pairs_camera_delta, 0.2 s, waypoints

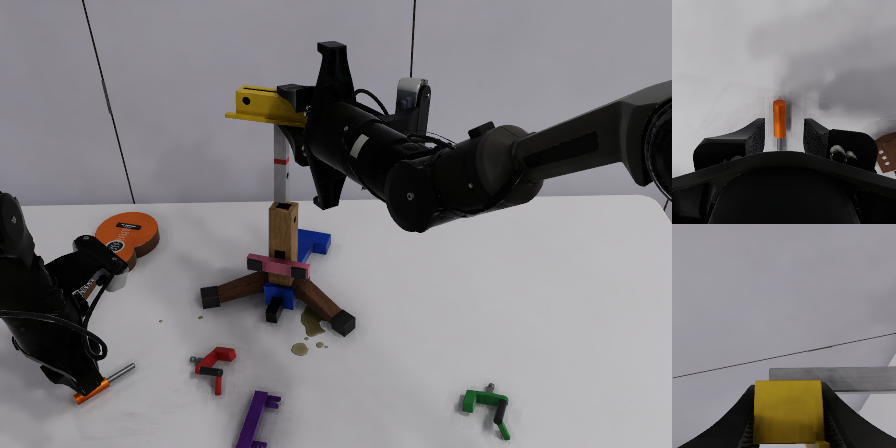R -47 -121 729, -57 -41 71, -4 88 48, 27. L -268 155 738, 13 70 70, -69 -45 57, 32. Camera 618, 0 -78 -62

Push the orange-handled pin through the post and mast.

R: position x=+0 y=+0 z=+0 rotation rx=+0.1 ry=+0.1 rz=-0.1 grip=-27 | L: position x=+3 y=+13 z=+10 rotation rx=-0.4 ry=+0.1 rz=-0.3 grip=-1
